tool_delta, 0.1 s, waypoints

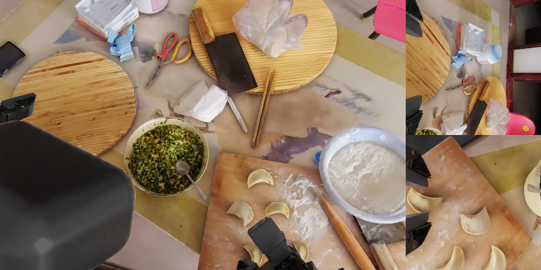R 116 934 134, -28 88 38, 80 -1 60, 38. L -375 718 446, 43 57 70, 85 2 -53, 82. Camera 995, 0 91 42, 100 0 0

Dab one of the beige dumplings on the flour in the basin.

R494499511500500501493
